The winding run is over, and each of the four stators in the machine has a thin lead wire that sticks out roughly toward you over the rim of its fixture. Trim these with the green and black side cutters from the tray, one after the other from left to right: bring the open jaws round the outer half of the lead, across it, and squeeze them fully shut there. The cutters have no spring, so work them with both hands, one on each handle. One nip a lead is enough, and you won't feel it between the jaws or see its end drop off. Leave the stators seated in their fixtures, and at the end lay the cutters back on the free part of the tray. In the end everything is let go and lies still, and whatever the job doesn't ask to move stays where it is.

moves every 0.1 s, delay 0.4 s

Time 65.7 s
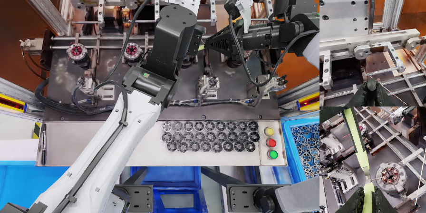C577 R530614320417551521544538581014 L515599330527537589596497472010

R500502499 L499496499
R500502499 L500496499
R500502499 L499496500
R500502500 L499497500
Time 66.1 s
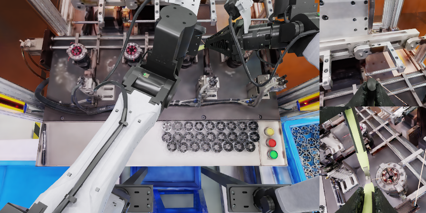C577 R530614320417551521544537582014 L515599330528537589596497471010

R500503500 L499497500
R499503502500500501500 L500497501503499504491
R498503504502499503500 L500497501505499507491
R498505503503499503500 L503498501506499513491
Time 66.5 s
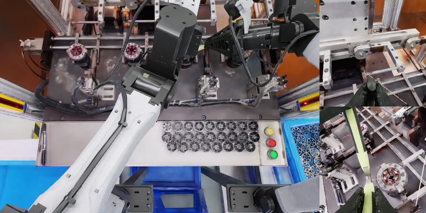C577 R530614320416550521543537582014 L515599330528537589596497471010

R498506503503499504500 L506499501507500519491
R499505503503500503500 L509500501507500520491
R500504503 L509500502506500518491
R501503504 L508500503505500515491
R501503505 L507500505505500513491
R502503505 L507500505504500511491
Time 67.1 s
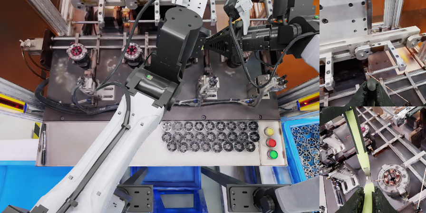C577 R529615320415548521541537583014 L517599329526537589595506470010

R502502505 L508501506504500510491
R503502505 L510501506503501509491
R503502505 L509501507503500507491
R503502505 L508501507502500505491
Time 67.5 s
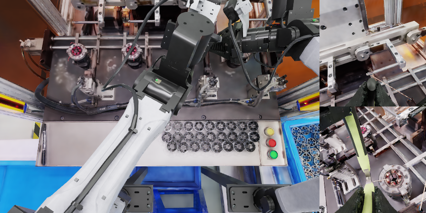C577 R529615319414547520540537584014 L519599327524536590593517469010

R502502504 L507501508502500504491
R502502504 L507501508502500504491
R502502504 L507502508502500504491
R502502504 L507502508502500504491
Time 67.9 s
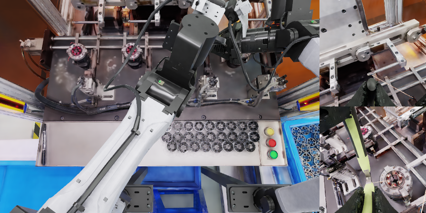C577 R528615319413546520539536585014 L520599327522536590592522468010

R502503503 L506502507
R502502501 L502501506
L500500504
L498499503501497498491
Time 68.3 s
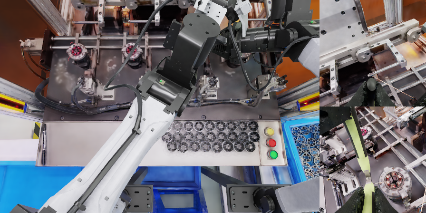C577 R528615320414546521539536585014 L521598327523536590591525467010

R498500498 L497499502500497498491
R499500497 L497499502500498498491
R499500497 L497499502
R499500497 L497499501
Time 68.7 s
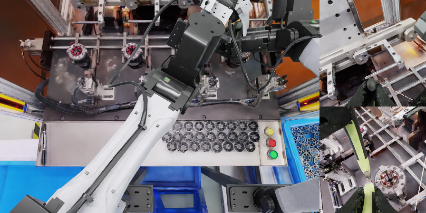C577 R529616321415547523542535584014 L523599328524536590590527466010

R498500497 L498499501
R499500497 L498500501
R499500497 L498500501
R499500498
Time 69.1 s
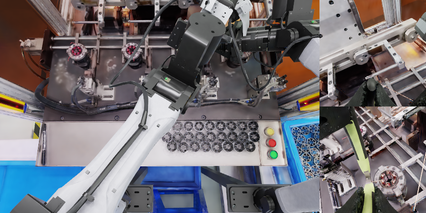C577 R529616321415547523542535584014 L523599328523536591590527466010

R499500497
R499500497
R500500498
R499500498
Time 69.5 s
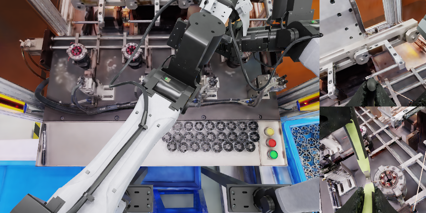C577 R529616321415547523542535584014 L523599328522536591591526467010

R499500498
R499500498
R500500498
R500500498 L507502498501501507491
R500500498498498500500 L511503497502501513491
R500500498 L511504497503501516491
L510504497503501516491
R497499499 L506504498503501515491
R497498500 L506505498502501514491
R497498500 L506505498502502513491
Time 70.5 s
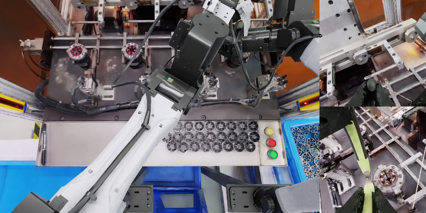C577 R530616321415548523542535584014 L524599328522536591590529467010

R497498500499500501500 L506506498502502513491
R497498500 L506506498501502512491
R497498500 L504506498501502510491
R497498500 L502506499500501508491
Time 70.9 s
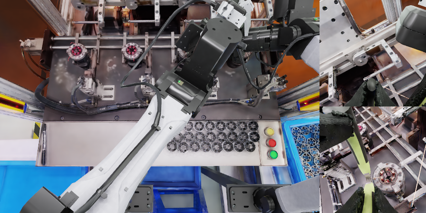C577 R531616321415548522541534584014 L527600327520535592586538467010

R497498500 L500505499500501507491
R498498500 L500505499500501506491
R498498500 L500506499500501506491
R499498500 L500506499500501506491
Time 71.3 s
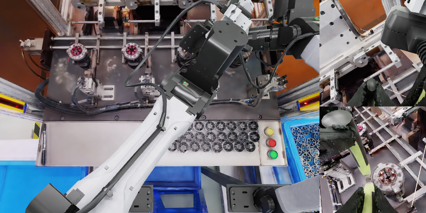C577 R531616321415548522541534584014 L529600327519534592584543467010

L500506499500501505491
L500505500499500504491
L499505500
L498505500
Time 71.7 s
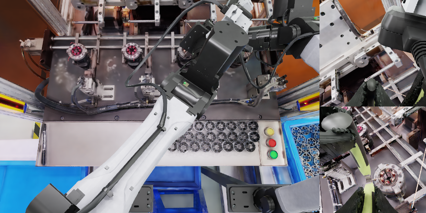C577 R530616321415548521541535584014 L529600327518534592583545467010

L498504500
L498504500
L498504500
L498504500
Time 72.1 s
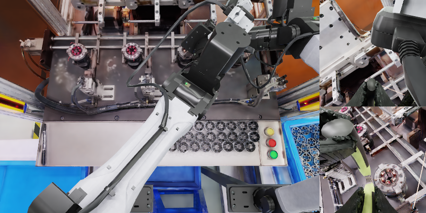C577 R530616321415548521541536584014 L530600326518534592581548466010

L498504500
L499504500
L499503499
L499503499
L499503499
L499503499
L499503499
L499503499
L499503499
L500503499
L500503499
R501497500501500499500 L500501499499500499491
R501495501 L499499500499501497491
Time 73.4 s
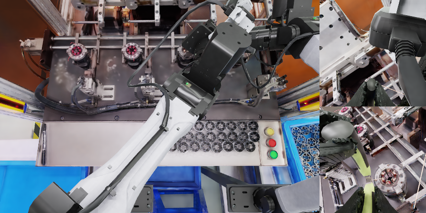C577 R530616321415548521541536584014 L530600326518534592581548466010

R505490501501501496500 L500493501498501493491
R508484501501501494500 L501488501498502489491
R512483501500502491500 L502485502497502484491
R516485499499503489500 L503487502496503481491
R519489496498504487500 L505492500494505478491
R522493494497505486500 L507495499492507476491
R524496493496506485500 L510497499492508474491
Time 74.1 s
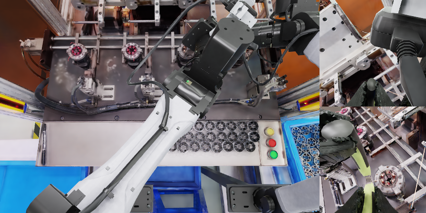C577 R531613322416550522543535583014 L530597327518533593583546467010

R526496493496506485500 L513497499492509474491
R528497492496507484500 L515498500492510474491
R529498493496507484500 L518499501493510474491
R530499493496506484500 L520500503493510474491
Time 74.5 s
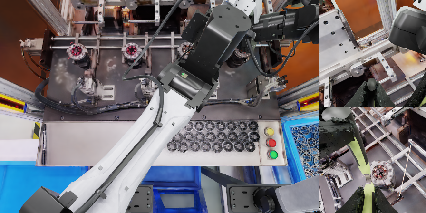C577 R535609322423558525549531581014 L531593329525532591589529465010

R531499494496506483500 L522500504494509474491
R530499495496505484500 L521501505494508474491
R529502496495504484500 L520504505494507475491
R528505496494503485500 L518507506493506476491
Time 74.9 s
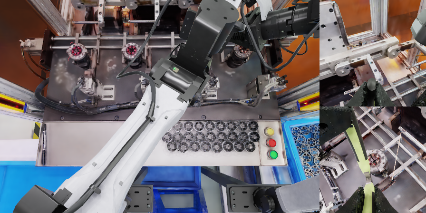C577 R541608322431567526557529577014 L532594331535532588592506461010

R527506496493502485500 L519509505493506477491
R527506495493501485500 L519509504493505477491
R527506494493501485500 L520508503494505478491
R528507494493501485500 L521509503494505478491
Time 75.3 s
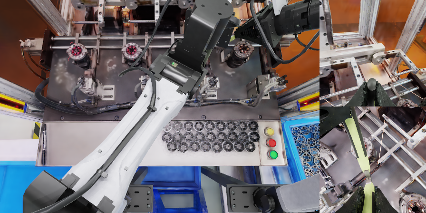C577 R548606322441576528564522574014 L535594333544529585590483460010

R530509495493501484500 L522511503495504479491
R529513495493500485500 L523514501496504483491
R527516494494500487500 L523515497497504488491
R525517492494500488500 L524514494499505492491
